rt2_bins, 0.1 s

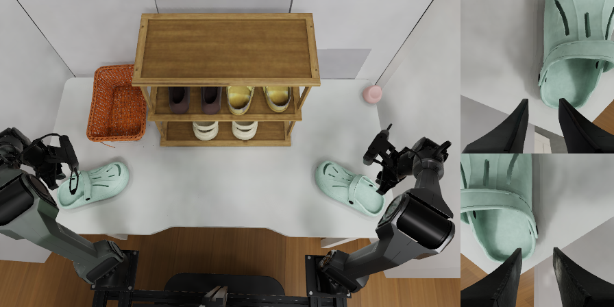R 274 -474 107, 0 1 -100, 81 -59 0, 31. L 260 514 113, -1 1 -100, -86 -50 1, 33. Camera -25 -31 1021, 37 2 -93, 4 -100 -1

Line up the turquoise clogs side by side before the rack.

0 128 128 126 128 128 128 172 128 127 126 128 128 127 167
